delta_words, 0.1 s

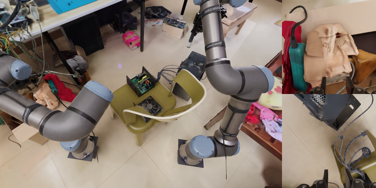R 338 569 807, -29 96 -4, 14 0 -99, 30. L -646 719 490, -8 99 12, -81 0 -58, 36. Camera 1225, 0 85 52, 100 -1 0

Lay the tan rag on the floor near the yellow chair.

R right 0 open 1 L left 6 down 68 away 7 tipaway 0 open 1
